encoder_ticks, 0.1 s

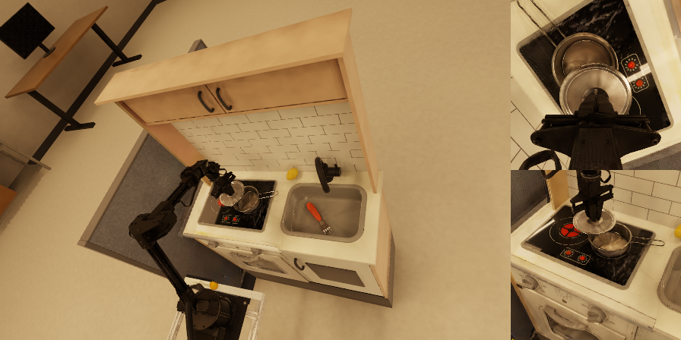R joints 9 24 2 2 62 -53, 362 57 137, 1 -1 -100, -87 49 -1, 3. Camera -11 -499 844, 47 50 -73, 25 -87 -43
2154,2316,2073,2071,2759,1444,3

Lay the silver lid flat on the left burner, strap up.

2220,2347,2049,2069,2759,1529,0
